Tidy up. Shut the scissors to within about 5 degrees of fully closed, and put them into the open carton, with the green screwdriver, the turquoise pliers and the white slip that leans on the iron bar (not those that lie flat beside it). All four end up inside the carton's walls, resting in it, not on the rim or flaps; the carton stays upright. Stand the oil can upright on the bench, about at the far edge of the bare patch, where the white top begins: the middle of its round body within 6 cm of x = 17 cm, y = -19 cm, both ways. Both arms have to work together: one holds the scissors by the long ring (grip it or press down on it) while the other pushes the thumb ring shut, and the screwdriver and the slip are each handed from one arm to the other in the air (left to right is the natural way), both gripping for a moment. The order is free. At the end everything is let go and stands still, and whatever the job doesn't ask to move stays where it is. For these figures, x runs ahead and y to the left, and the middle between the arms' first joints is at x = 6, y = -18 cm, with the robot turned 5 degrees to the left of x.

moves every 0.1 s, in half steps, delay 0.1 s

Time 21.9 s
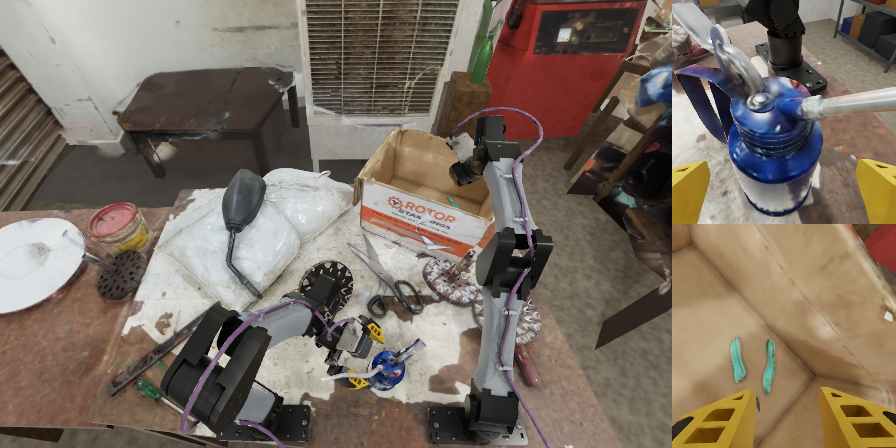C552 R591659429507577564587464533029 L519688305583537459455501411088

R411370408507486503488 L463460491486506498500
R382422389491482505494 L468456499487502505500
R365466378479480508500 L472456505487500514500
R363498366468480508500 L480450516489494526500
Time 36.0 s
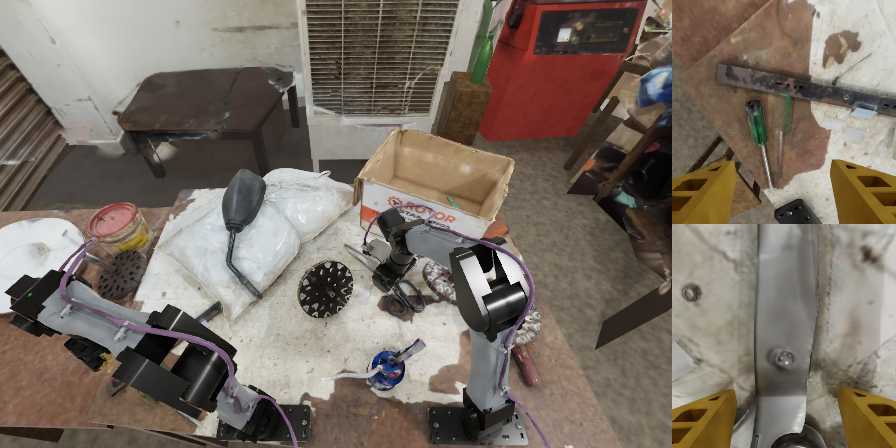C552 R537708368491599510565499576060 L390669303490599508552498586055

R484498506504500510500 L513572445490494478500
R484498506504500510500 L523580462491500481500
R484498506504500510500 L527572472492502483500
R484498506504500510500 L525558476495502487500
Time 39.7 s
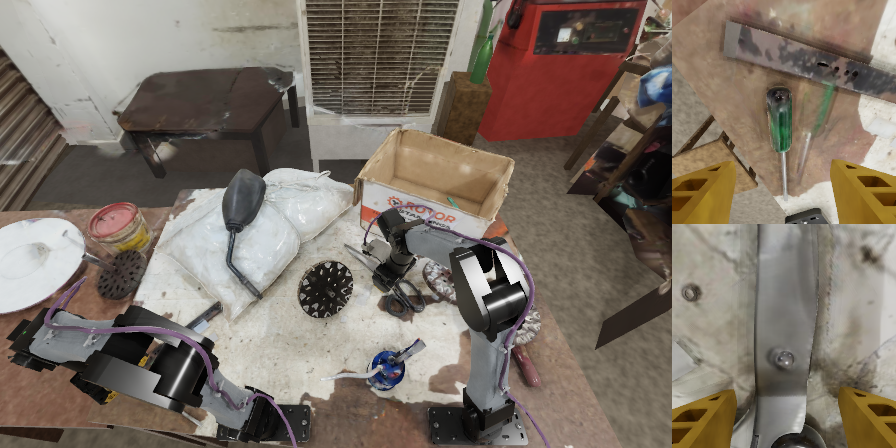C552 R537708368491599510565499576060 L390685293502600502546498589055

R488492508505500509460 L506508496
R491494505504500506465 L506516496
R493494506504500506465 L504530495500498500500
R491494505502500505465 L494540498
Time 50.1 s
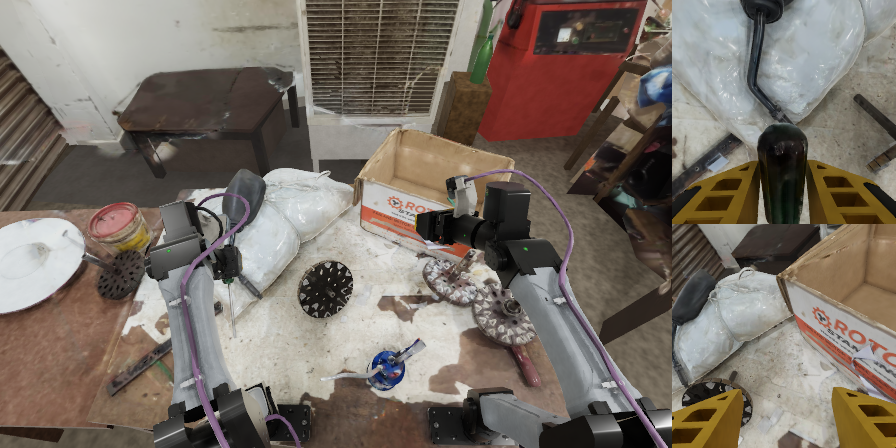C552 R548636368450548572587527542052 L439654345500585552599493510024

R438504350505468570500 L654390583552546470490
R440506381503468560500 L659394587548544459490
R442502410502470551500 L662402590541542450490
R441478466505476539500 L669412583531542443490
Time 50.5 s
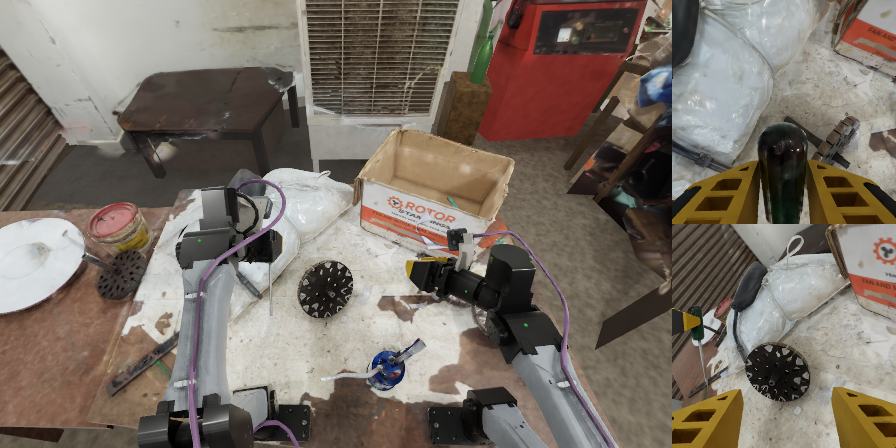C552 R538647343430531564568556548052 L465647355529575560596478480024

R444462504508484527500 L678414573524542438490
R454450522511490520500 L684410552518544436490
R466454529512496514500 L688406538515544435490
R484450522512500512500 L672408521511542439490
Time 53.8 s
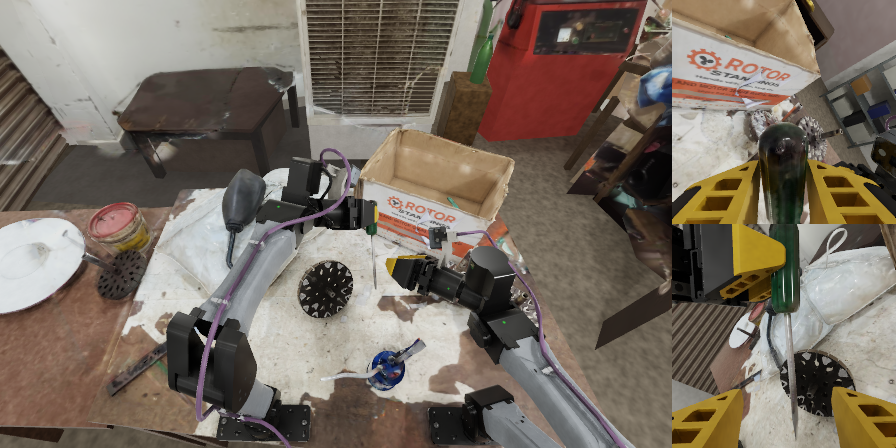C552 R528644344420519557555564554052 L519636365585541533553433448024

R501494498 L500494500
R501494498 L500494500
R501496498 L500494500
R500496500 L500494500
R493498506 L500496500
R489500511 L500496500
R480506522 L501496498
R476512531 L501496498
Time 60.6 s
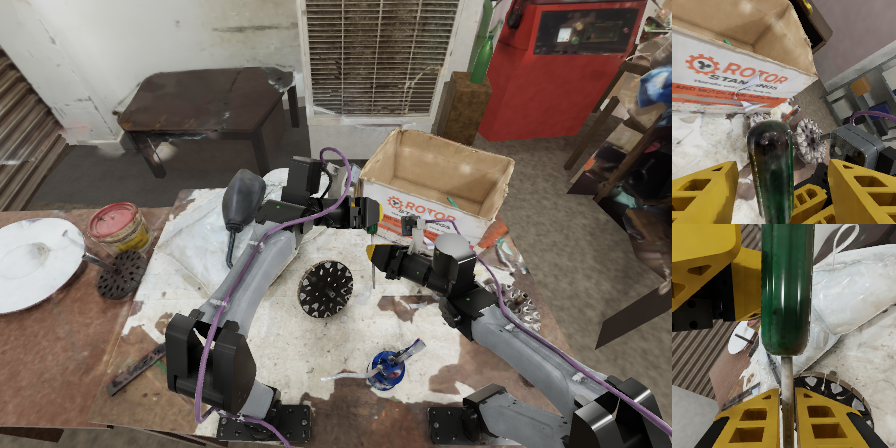C552 R516647354420519557554565553006 L519634365585540533552433446052

R508488523505502483495 L443482476
R517480542505506472495 L422484478494496504500
R525484554504508460495 L416488477493494506500
R536490559500510448495 L408512491486486512500
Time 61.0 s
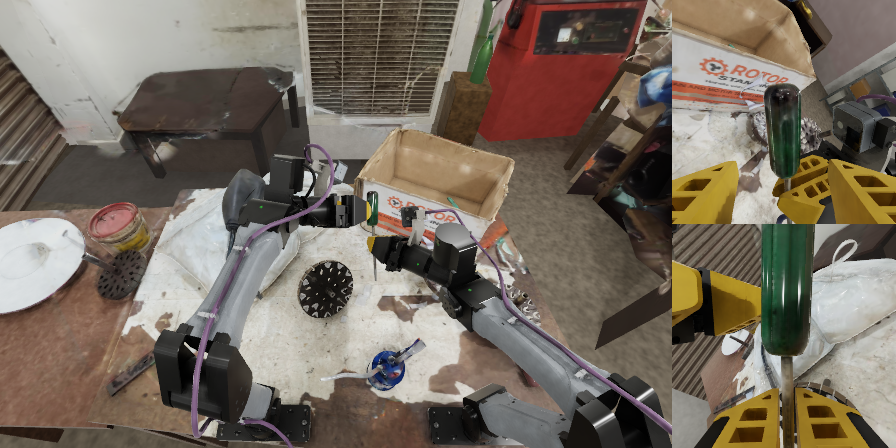C552 R516642359422521559558560555006 L511630363585539536553434447052

R544498556497508440495 L403534502480478516500
R555506545493506434495 L395558512474468521500
R562514533488502430495 L387572520470462524500
R567520517484498430495 L377580519468456530500
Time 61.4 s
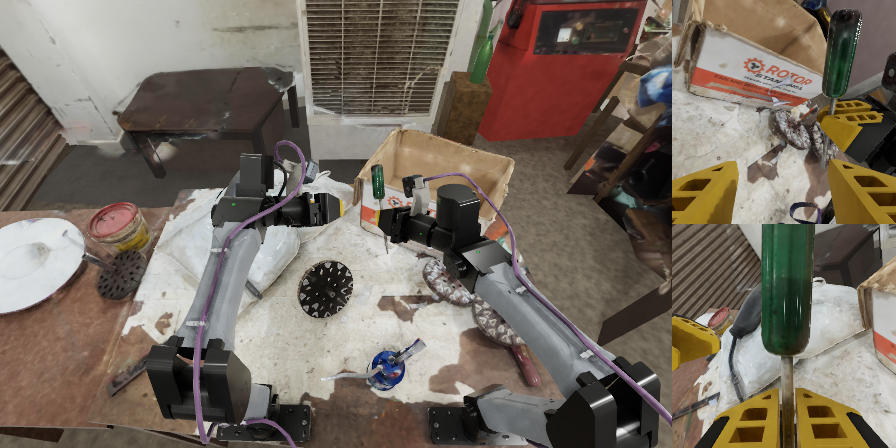C552 R522634370433535565574541554006 L496631365578545544563435456052

R569524506481496431495 L371584517465454531500
R569526501480494435495 L368588509463454532500
R569526501478494439495 L365592501461454531500
R569526512479494443495 L365594491457456530500
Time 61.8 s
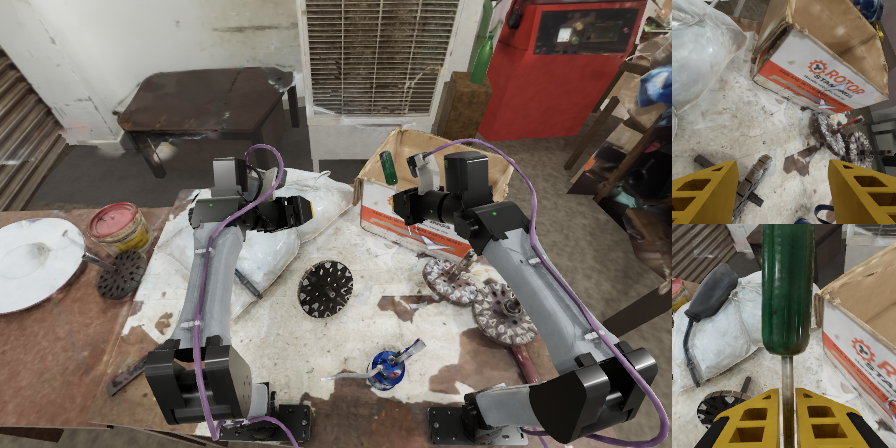C552 R531630375445552566582521552006 L481637367562557554576440475052

R569524521480496446495 L363596481453456528500
R568526544483502454495 L366596467452458527500
R564526564484508461495 L368592457450458526500
R561532597490516472495 L372586443448460526500
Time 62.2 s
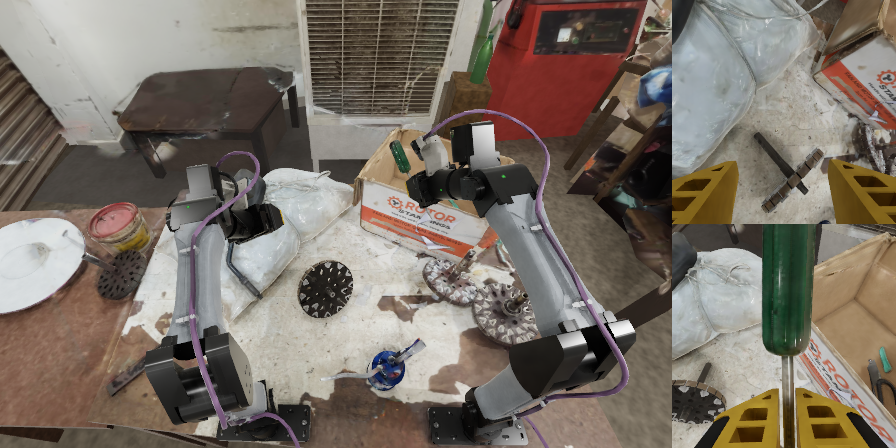C552 R542627384461566565586501551006 L459647365539573557587450505052

R558536625496522479495 L375584432447462523500
R559544638502528486495 L379580421445464522500
R563544644505530489495 L385578412444464520500
R564548640508532492495 L394572403443466517500
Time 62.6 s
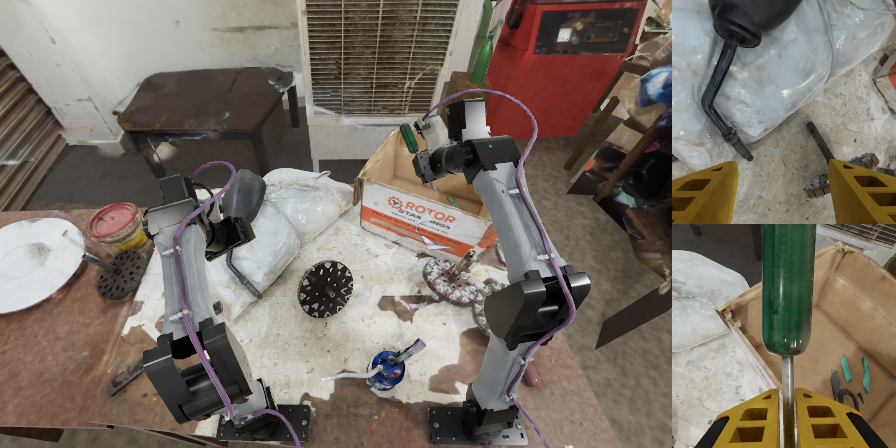C552 R550631404476568569591492541006 L441654358519585549588463530052

R566546641512532497495 L399570394440468514500
R559570616503530497495 L409568387439470511500
R552590598496526498495 L417564382440472509500
R535622565481520498495 L434568389444476504500
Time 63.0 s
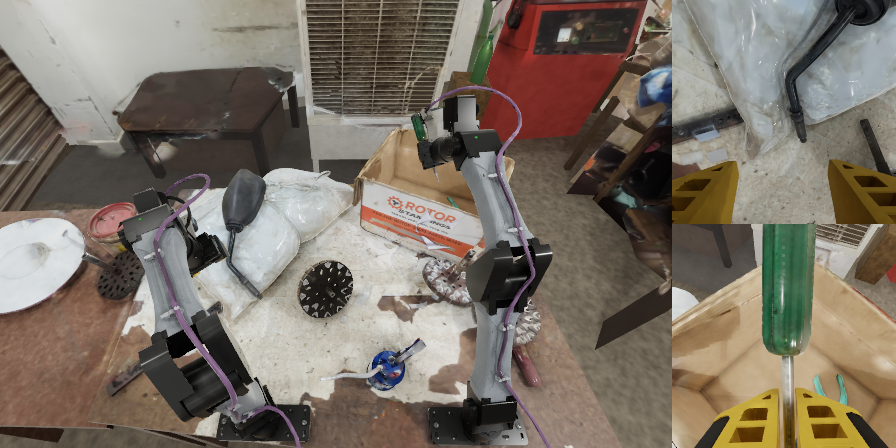C552 R559640425488566574595487527006 L426660346504594535583478550052

R522646540468514497495 L447574395445478501500
R512662514460508498495 L462586410450482496500
R507672490451506499495 L474600417449484492500
R504670471447504497495 L482604429455488488500
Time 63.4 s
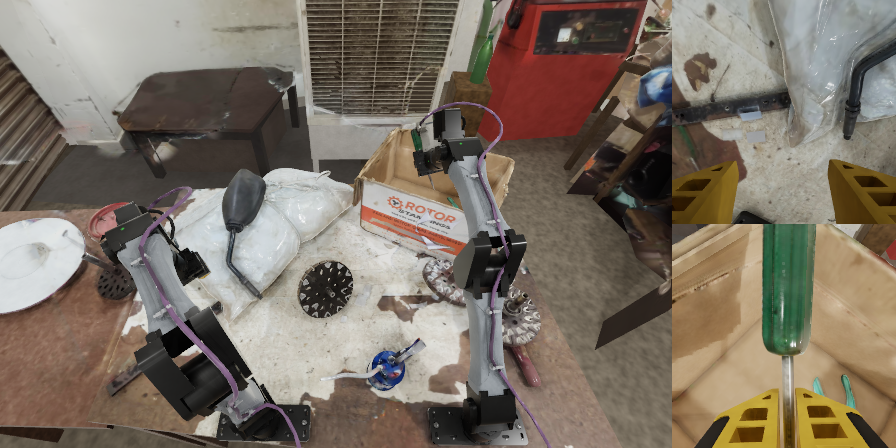C552 R561659433493574567596487523006 L417665337496598521578489562052

R501658466451504499495 L483600443463488491500
R499642462455504498495 L485600454469490491500
R497630462459504500495 L486600461473490491500
R494626463461504499495 L488598467473490491500
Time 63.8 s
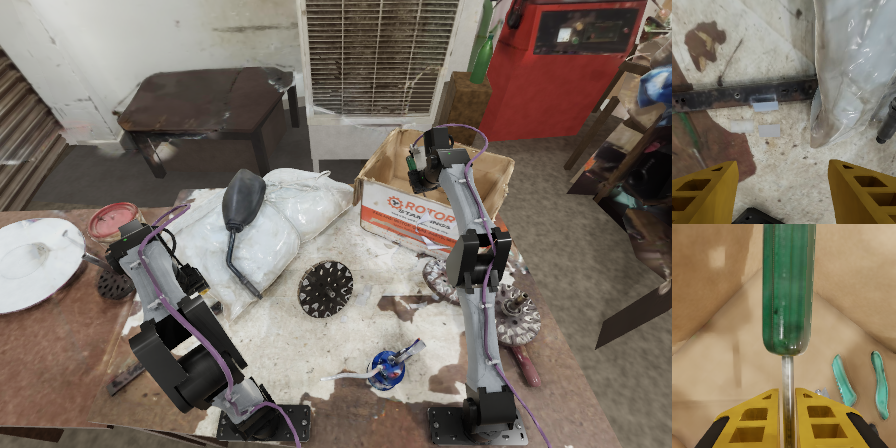C552 R562678431495585553596491525006 L415675332498599512575493566052

R495628461461504499495 L490594467476490490500
R493618460464502498495 L494578469478490491500
R492608457464502498495 L497566466480492491500
R491592459468502497495 L500552465480492491500
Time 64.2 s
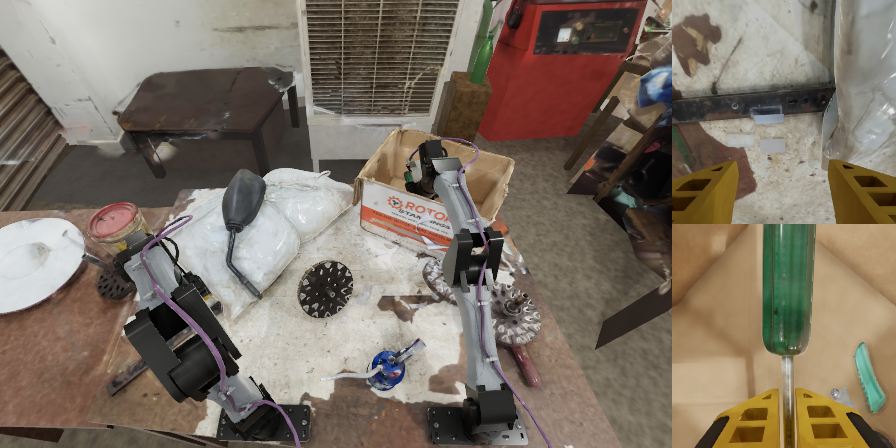C552 R562690430496589545597492524006 L413684333499600509574494567052

R491580459470502498495 L505546463478492491500
R492558462477502499495 L508544460478492491500
R493546466478502500495 L509542458476492490500
R494542469481502498495 L512542457476492490500
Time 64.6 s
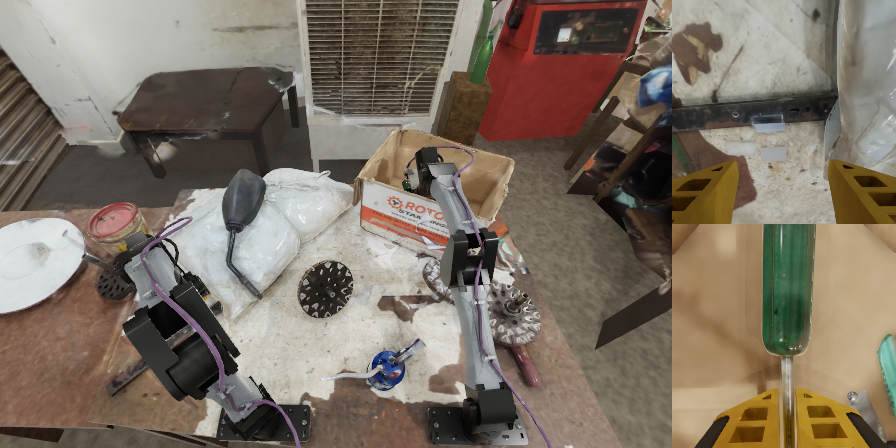C552 R561698428496592539597494525006 L412685334498599511574494567052

R494538469481502498495 L512540457476492490500
R494540469481500498495 L512540457477492488500
R494540469481500498495 L512540457477492488500
R494538469483500499495 L512540457477492488500
R493538471483500499495 L512540457477492488500
R493540471483500499495 L512540457477492488500
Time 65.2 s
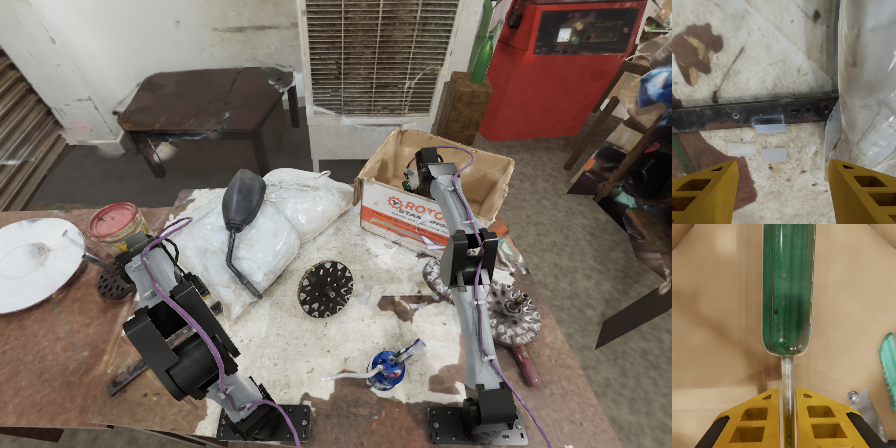C552 R562698428497592538597494525006 L411686334498599511574494567052

R492530473485500500495 L512540457477492488500
R492530473485500500495 L512534462478494491500
R492530473485500500495 L510520472483496493500
R492530473485500500495 L510506481491498496500
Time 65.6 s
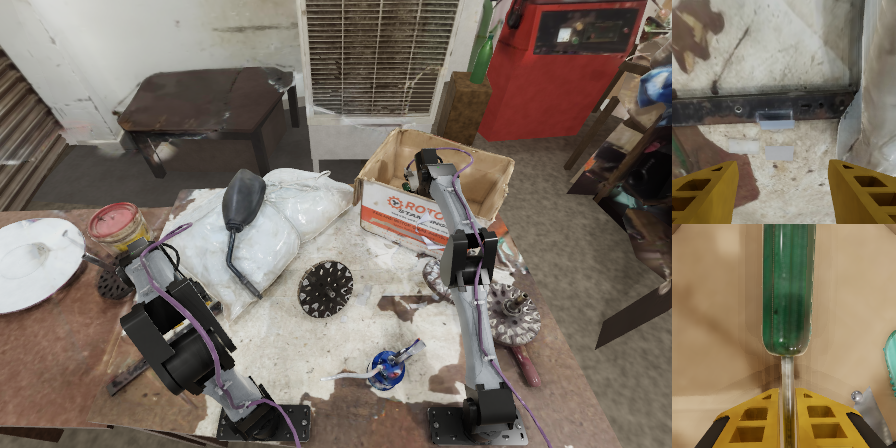C552 R562699427497593537597494525006 L412690331501600504572496569052

R492530473485500500495 L509500484493498497500
R493528475485500500495 L511500485493498495500
R495524476487502501495 L510500487493498495500
R498520484489502500495 L510500487493500495500
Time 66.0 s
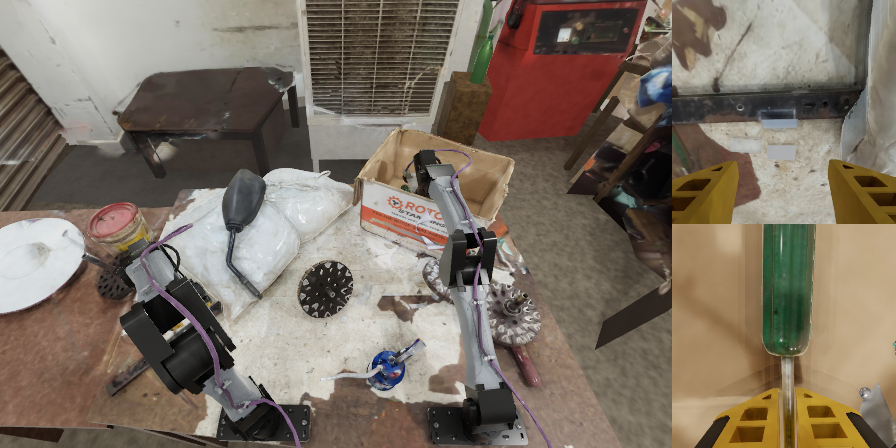C552 R561700426497594535597494525006 L412690330501600503572497569052

R500516489494502499495 L510500487493500495500
R501514492 L510500487493500495500
R501512494 L510500487493500495500
R502506496 L510500487493500495500
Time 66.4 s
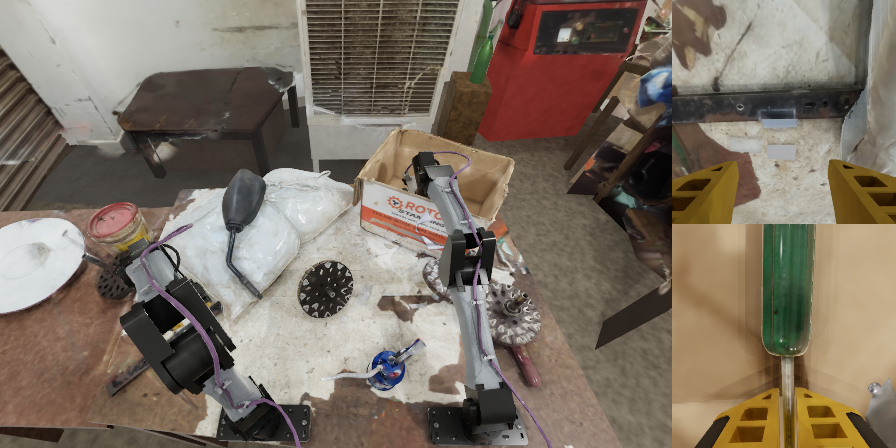C552 R561702424497595532597495525006 L412690330501600503572497570052

R500506496 L507500490
R499506497 L505500493
R501506498
R501504498
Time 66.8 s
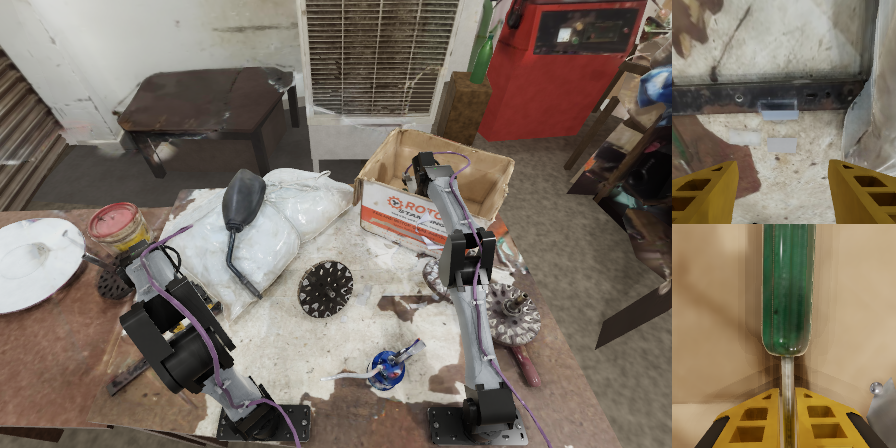C552 R561702424497595532597495525006 L413690329503600501572498570052

R501504498
R501504498
R501504498498500499525 L498500499
R501504498498500499525
R501504498498500499518 L498508499
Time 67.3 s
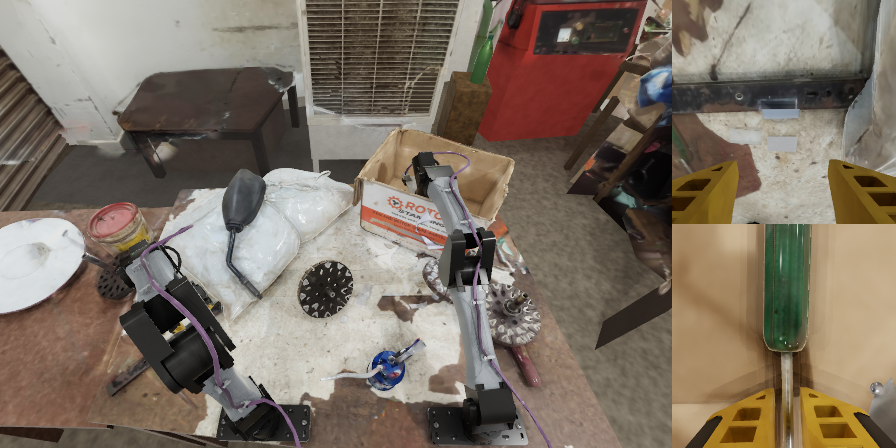C552 R561702424497595532597495525020 L413690328503600500572498570052

R501504498 L501516498
R500500500 L502530496
R500496500500500500500 L502544496
R500480504504500500500 L497548501
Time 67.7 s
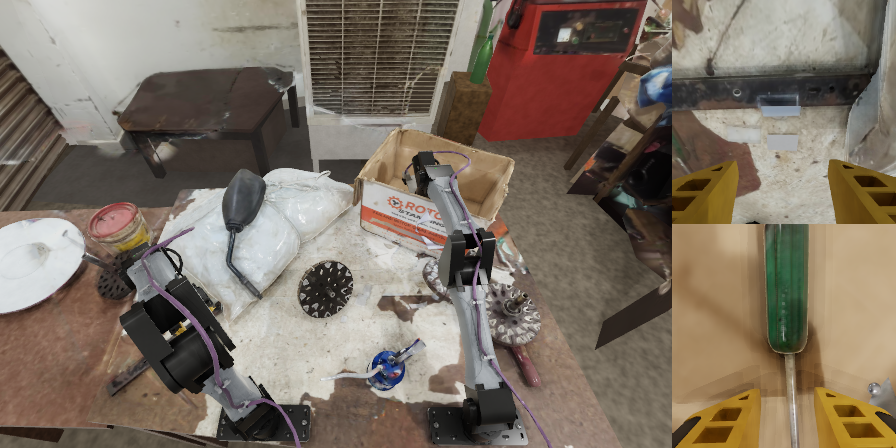C552 R560701425497594533597495525029 L414692327504600499572498570052

R501470503506500501500 L491548507507500505500
R500422515519500502500 L486544512508500508500
R501378524532498503500 L486538513508500508500
R499318532546498504500 L487534516508500508500
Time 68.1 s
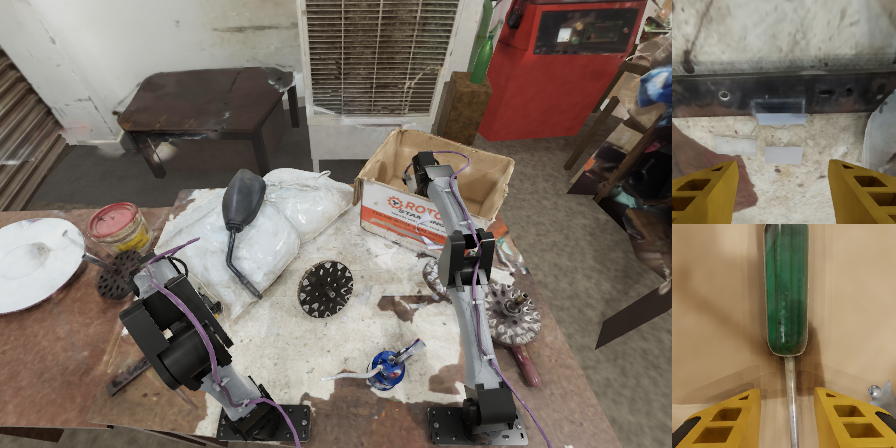C552 R560701425497594533597495525029 L415699326505600498571498570052

R499272539559498505500 L487532514506500507500
R500248537567498507512 L488528512507500505500
R499256528565498506512 L488526512505500504500
R503288514559498505512 L491520511505500504500
